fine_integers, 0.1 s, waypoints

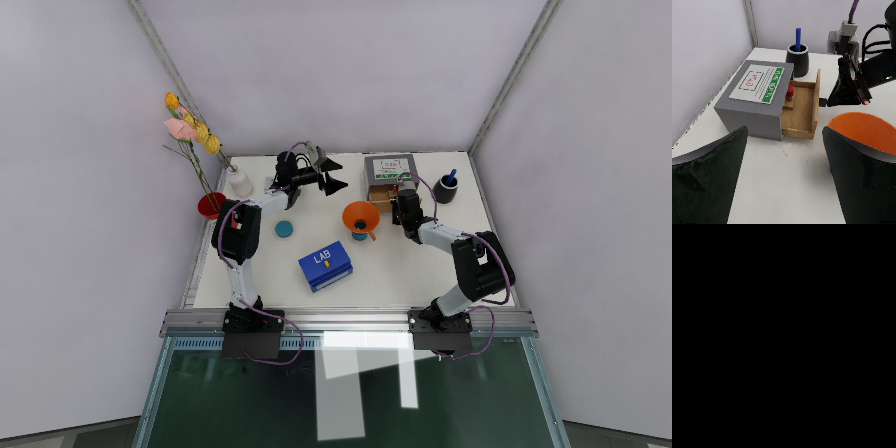R 386 -200 72, 80 6 -60, -8 100 -1, 3. L 451 8 220, 26 -97 0, -97 -26 0, 79. Camera -170 0 962, 50 3 -87, 0 -100 -3
38646,-20028,7172,-895,22125,361,316,45118,765,22003,13953,-10768,14005,7933

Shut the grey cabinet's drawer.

45288,-19514,7558,-1468,21694,-150,373,45097,768,22066,13909,-10749,14072,7985
